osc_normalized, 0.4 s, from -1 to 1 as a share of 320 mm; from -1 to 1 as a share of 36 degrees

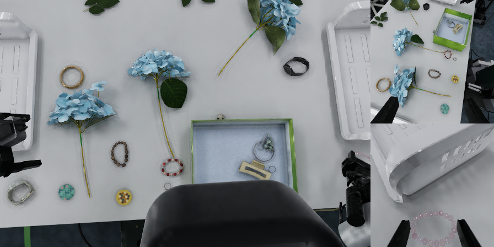R 214 -470 54, 60 -37 -71, -53 -85 -1, 63. L 284 320 324, 14 -68 -72, -96 -27 7, 88. Camera 166 13 1055, 18 -1 -98, -6 -100 0

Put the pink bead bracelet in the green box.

[0.074, 0.239, 0.166, -0.004, 0.003, 0.001, 0.13, 0.000, 0.000, 0.000, 0.000, 0.000, 0.000, -1.00]
